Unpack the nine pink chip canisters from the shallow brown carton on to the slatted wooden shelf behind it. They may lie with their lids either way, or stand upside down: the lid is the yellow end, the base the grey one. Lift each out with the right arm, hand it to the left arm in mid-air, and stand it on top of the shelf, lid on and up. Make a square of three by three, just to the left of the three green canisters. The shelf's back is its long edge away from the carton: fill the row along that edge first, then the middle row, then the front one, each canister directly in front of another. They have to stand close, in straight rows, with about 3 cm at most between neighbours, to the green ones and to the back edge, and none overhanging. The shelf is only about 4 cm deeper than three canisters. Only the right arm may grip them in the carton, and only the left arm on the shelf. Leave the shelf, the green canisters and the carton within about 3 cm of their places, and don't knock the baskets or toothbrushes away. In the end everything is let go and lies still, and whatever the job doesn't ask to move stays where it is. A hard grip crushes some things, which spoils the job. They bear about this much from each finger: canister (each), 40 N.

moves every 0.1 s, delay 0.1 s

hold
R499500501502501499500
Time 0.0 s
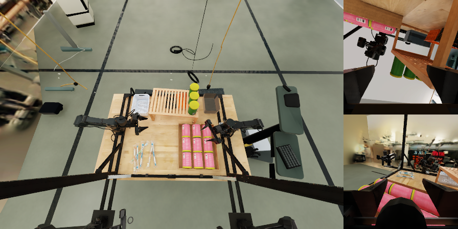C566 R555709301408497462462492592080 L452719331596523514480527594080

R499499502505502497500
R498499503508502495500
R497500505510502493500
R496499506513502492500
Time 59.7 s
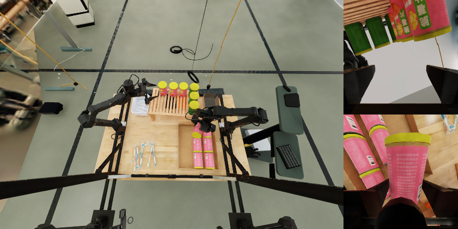C566 R551719318467593482413478544068 L473676377597515521484468593079

R498491493491515511490 L498494490511510499500
R498491493490515511490 L497494491511511499500
R498491493490515512490 L497494491511511498500
R498492494491515511490 L497494491511511498500
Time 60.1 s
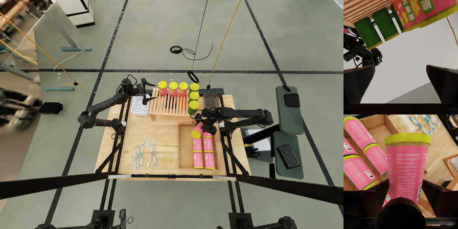C566 R550716315447582480431472567068 L472672373599509507498453588079

R498492493491515511490 L498494490511510499500
R499494496494509507490 L498497494507506500500
R500497499498503502490 L500499498502502500500
hold
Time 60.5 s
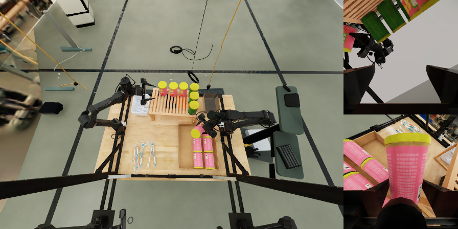C566 R549714313437575481444472578068 L472671370600507498506444583079

hold
hold
hold
L505501499501501500500
L518503498503502500500
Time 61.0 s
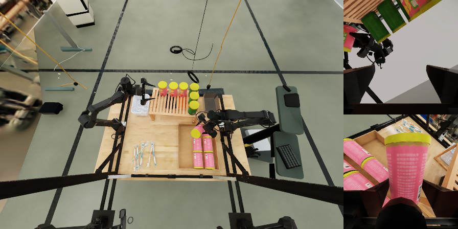C566 R550714313437576482443472577068 L472671370600507498506445583079

L538506493505504500500
L556510485507506499500
L570517474507508499500
L579523460508509498500
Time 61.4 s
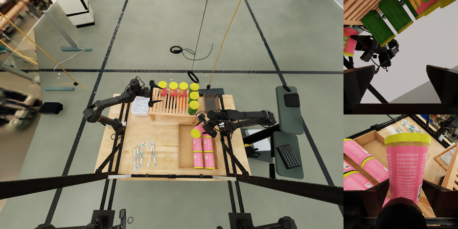C566 R550713313437576482443472577068 L489675365599507491511439578079

L583529444509509498500
L579535430509509498500
L569539421509509497500
L556540418508508497500
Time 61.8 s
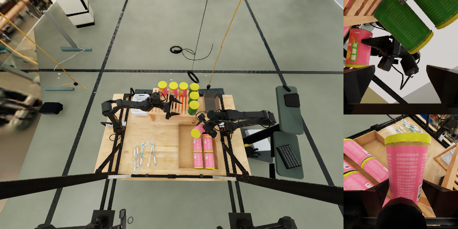C566 R550713313437575482443472577068 L521688341597507479520429567079

L541538423507507498500
L527530438505505498500
L514519463503503499500
L506507486
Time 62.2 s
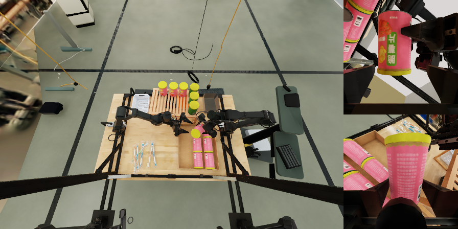C566 R550713313437575482443472577068 L535702312595507470524422558079

L501501499
hold
hold
hold
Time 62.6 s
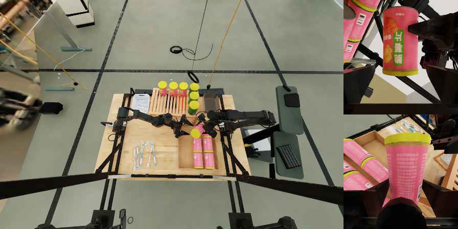C566 R549713313437575482443472577068 L536704310595507469524422558079

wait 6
L502500499
L504500499
L508500498
L511500497
L513500496
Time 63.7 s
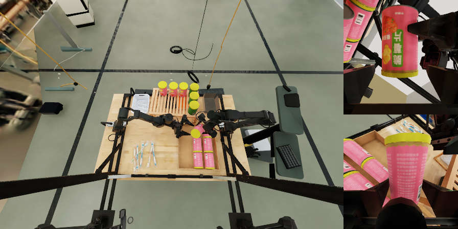C566 R549713313437575482443472577068 L538703309595507469524422558079

L513500496
L512501497
L511501497
L511501496
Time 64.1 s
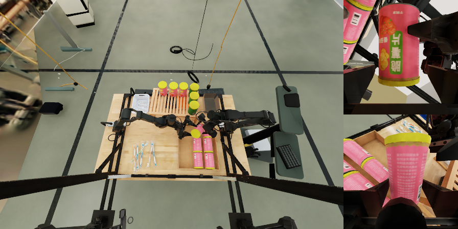C566 R549713313437575482443472577068 L543703308595507469524422557079

L511500496
L509500497
L508501497
L505501498499500500492
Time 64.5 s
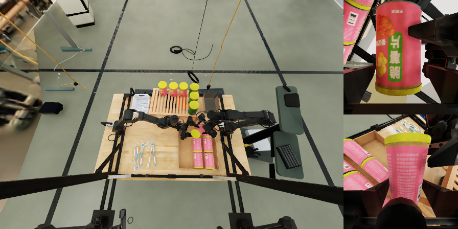C566 R549713313437575482443472577068 L546704307595507469524422557079

L502501499499500500492
L501501500500500500484
L501501501500499500484
R500501501500500500514 L500499501500499499484
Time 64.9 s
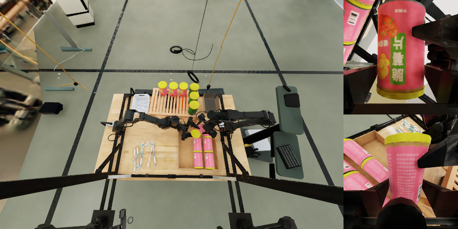C566 R550713313437575482443472577068 L547704306595507469525422558069

R500501501500500500512 L500499500500500500492
R502503503500500500510 L499499500500500500492
R504505504 L498498497500500500492
R506508507 L496495494
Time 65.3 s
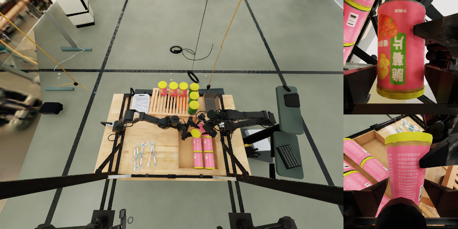C566 R550714314437575482444472578079 L547704306595507470524422558069

R507509508 L494493492
R508509510 L492491491
R508509509 L492492491
R507509505501498499500 L492492493498498500490
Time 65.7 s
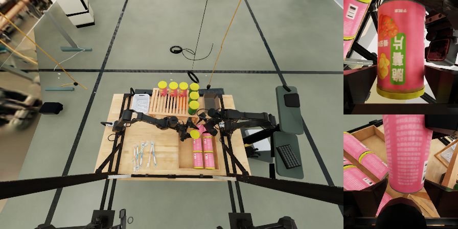C566 R553717317437575482444472578079 L545701303595507470524422558069

R507509502502496498500 L491493495496496500490
R506507496504493495500 L490494500492492501490
R505507491506491493500 L489493504489489501490
R504506488507489493500 L489494507487487501490
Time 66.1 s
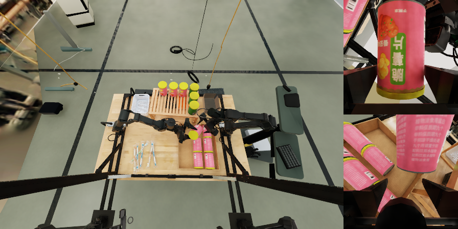C566 R556721316443580480435472571079 L541698303598506479518428567069

R504506488507489492500 L488495507486486501490
R504506488507489492500 L488495507486486501490
R505506488507489492500 L488495508486485501490
R504506488507489492500 L488495508486485501490
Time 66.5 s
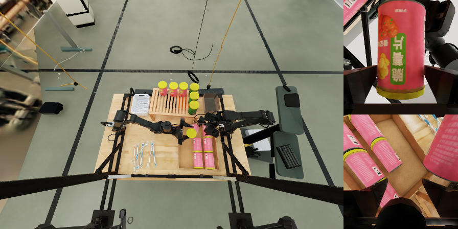C566 R557723312454587480424473559079 L537696306600505496506440580069

R501506488507489492500 L488494507486486501490
R498506488507490492500 L488494508486486502490
R496506488507490492500 L488495508486486502490
R495505489507489492500 L488495508486485501490
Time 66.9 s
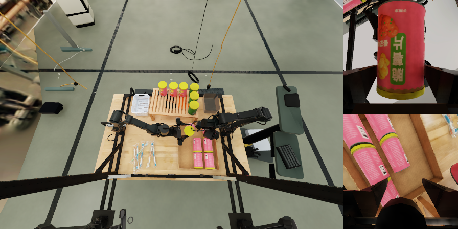C566 R557725307467593483413478544079 L532694309598508516489455589069

R495505489506489492500 L488495507486486501490
R497503494504493495500 L492497504492491501490
R497503494504494495500 L493497504492492501490
R496504493505493494500 L491497505491490501490
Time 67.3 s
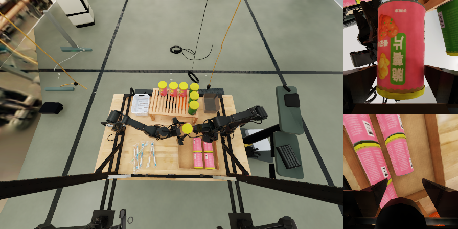C566 R556727303478597486406483531079 L528692312594514531474468591069

R497504493504493495500 L492497504492491500490
R497503494504494496500 L493498504492492500490
R496503494504493495500 L493497504492492501490
R496503493504493495500 L492496505491491501490
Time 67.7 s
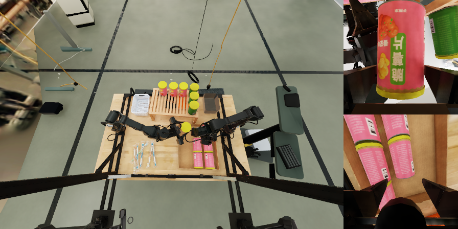C566 R554728301486599490403488521079 L525691314589518541463478590069

R498503497503496497500 L494498503495494500490
R498502496502496497500 L495498502495495500490
R498502496503496497500 L495497502494494500490
R498502496503495497500 L495497503494494501490
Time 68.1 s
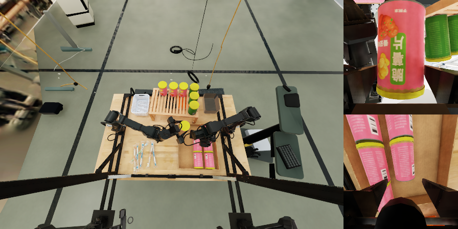C566 R553729299492599494401493514079 L523690315585522548455485588069

R498502496502496497500 L495498503495494500490
R497501497502496497500 L495498502495495500490
R498502497502497497500 L495498502495495500490
R498502497502498498500 L496498502495495501490
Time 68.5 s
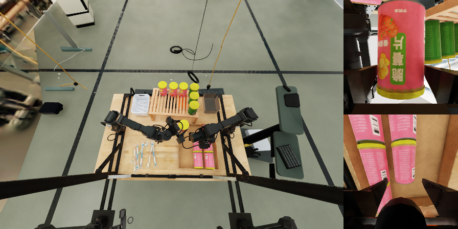C566 R552730297496600497400497508079 L521689316581527553448491585069

R499502497501498498500 L496498503496495501490
R498501497501498498500 L495498502496495500490
R498501498502498498500 L495500502496495500490
R498501498 L496499501496496500490
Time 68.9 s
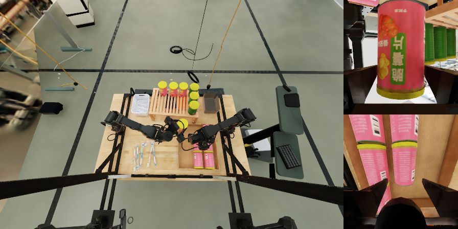C566 R551731296499600499400499505079 L519688318576530557442495581069

R499501498 L496499502496496501490
R499501498 L496499502496496501490
R499501499500499500500 L496499501496495500490
L498500500497497500490
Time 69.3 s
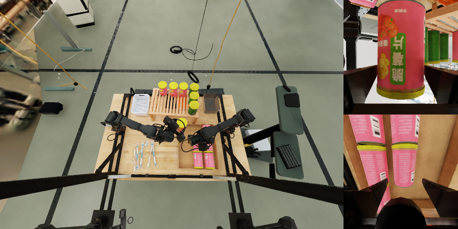C566 R551731295500600500400500503079 L517687319573534560437499577069

hold
hold
hold
hold
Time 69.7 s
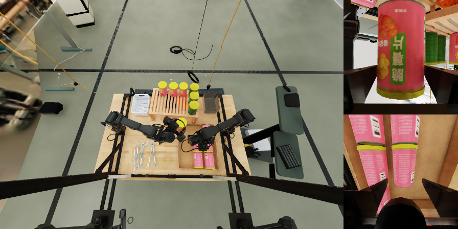C566 R551731295500600500400500503079 L517687319571535560435501576069

L501500511
L503497539499500501490
L502492573
L495487594
L487484596502500500490
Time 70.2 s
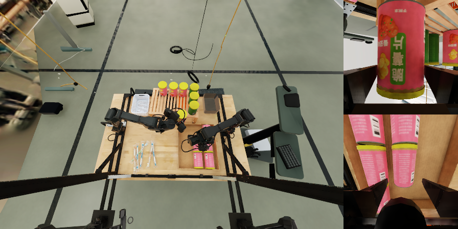C566 R551731295500600500400500503079 L518685344571537560435501576069

L482484582503501499490
L485489551
L493495519
L499499502
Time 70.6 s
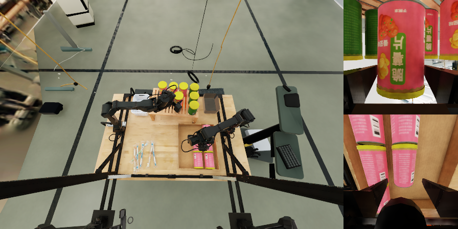C566 R551731295500600500400500503079 L513681367571536561435501576069

hold
hold
hold
R500502500 L501500501
R500504499 L502501502
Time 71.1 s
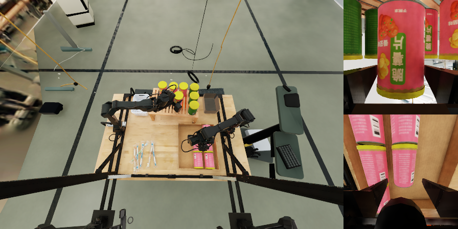C566 R551731295500600500400500503079 L513680367572536560435501576069

R500509499 L505504504
R500512500 L508507507
R500514500 L509508508
R500514500 L509508508
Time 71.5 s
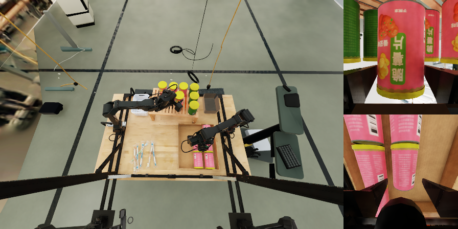C566 R551736295500600500400500502079 L515683369572536560435501576069

R500515500 L509507507
R500515500 L509508507
R500515501 L509508508
R500514500 L510507508
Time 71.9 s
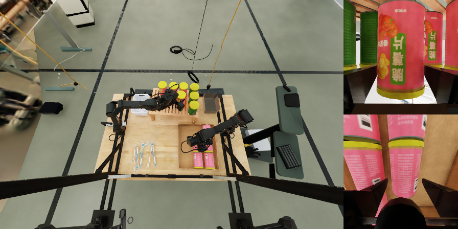C566 R551741295500600500400500502079 L518686372572536560435501576069

R500513500 L509508507
R500510500 L508509506
R500506501500501500492 L506508504
R500503501500501500492 L504508503
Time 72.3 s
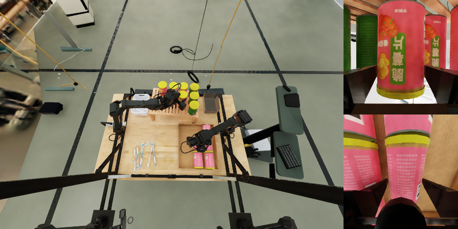C566 R551745294500600500400500502077 L522689375571536560435501576069

R500502500500500500484 L502506502
R500501500500500500484 L500505501
R501499500500500499484 L500504500501500501514
R501497500500500499492 L500503500501500500511
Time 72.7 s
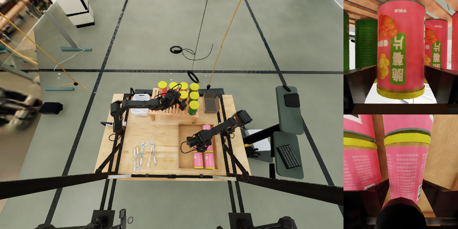C566 R551745295500600500400500503068 L522691375572536560435501576070

R500491500500500500492 L500502499500500500509
R500488500500501500492 L499502500
R499486500 L496500498
R500485500 L494498495
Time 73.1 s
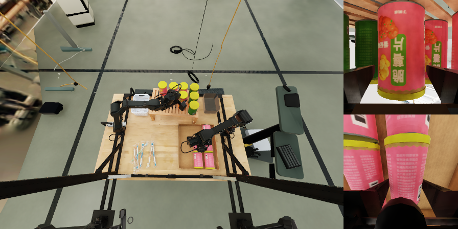C566 R551742294501600500400501503068 L522691375572535560436501576079

R500485500 L491497493
R500485501 L490496492
R500485500 L489497492
R500485500 L489497491
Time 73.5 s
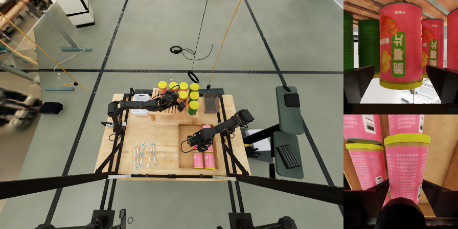C566 R551736295501600500400501503068 L519689372572535560436501576079

R500486500 L491497490
R500485501 L493495490
R500485500 L496494490502502500500
R500485500 L498494490504504500500
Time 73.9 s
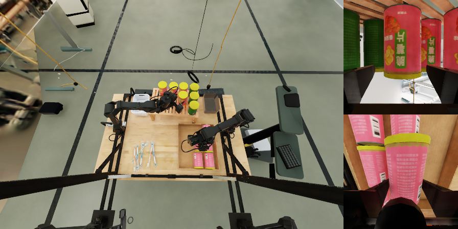C566 R551731295501600500400501503068 L516687368572535560436500577079

R499486499498502502490 L500495490506507500500
R499487498497504504490 L501494490509509500500
R499489496494509507490 L501494491510511499500
R498491494491513509490 L501494491510511499500
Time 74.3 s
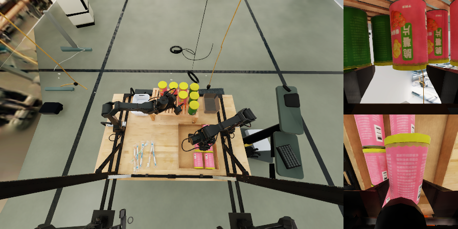C566 R551725294497600497400497507068 L516685364578529555444493583079

R497492493489515510490 L501494491510511499500
R497492493489514510490 L501495489510511500500
R497492493489514510490 L500495490510511500500
R498492493489515510490 L501494490510511499500
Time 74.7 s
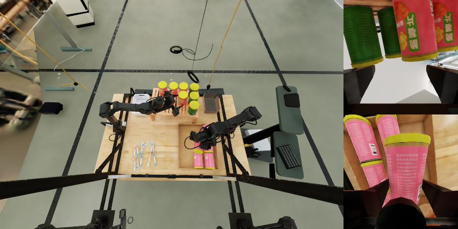C566 R550722291481597485405485527068 L516682361587521545458483589079

R498491493489515510490 L501494491511511499500
R497491493489514511490 L501495490511511499500
R497491493490515511490 L500495491510511500500
R497492493490515510490 L500494490510511500500
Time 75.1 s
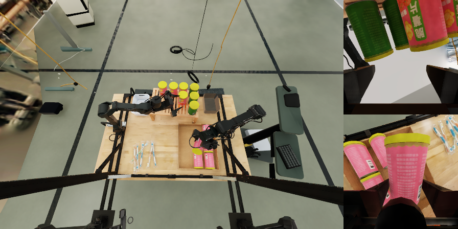C566 R549719288463590477415478549068 L517679357593514533472470591079

R498491494489515510490 L500494490510511499500
R498491494489514510490 L501495490510511499500
R498491493489514510490 L501495490510511499500
R497492494490514510490 L500495491510510500500
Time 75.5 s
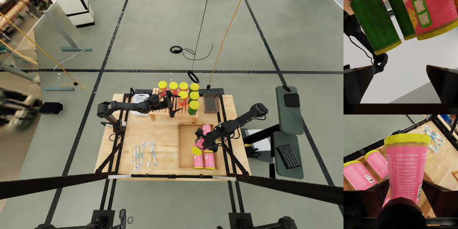C566 R548715286446580474431475568068 L517677353598509520486459590079

R498495497494508506490 L500497494506506500500
R499498499498503502490 L500499497
hold
hold
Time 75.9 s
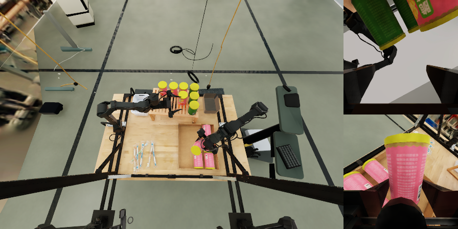C566 R547714284438574475440475576068 L517675351599507513492452588079

hold
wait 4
L505503492501501500500
L517511470505506500500
L530524441510512500500
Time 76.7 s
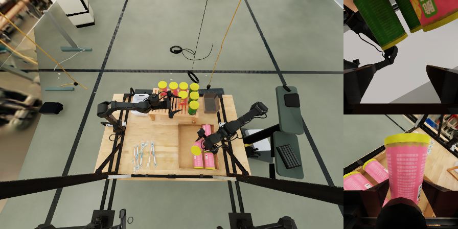C566 R547714284438574475440475576068 L519676348599507511493452587079

L536535414514516500500
L533542395516518499500
L522544388516518498500
L510543394515517498500
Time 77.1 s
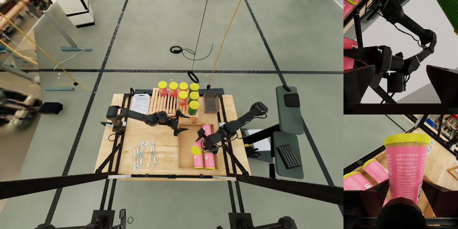C566 R547714284438574475440475576068 L531691312599506489512436576079

L502536414512514498500
L498522446507508498500
L499508479503503498500
L500501497
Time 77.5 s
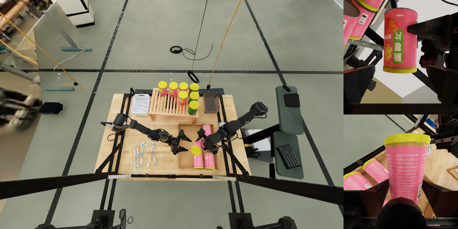C566 R547714284438574475440475576068 L531703282596506473523425562079

L501500502
hold
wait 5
L502499499
L504500499
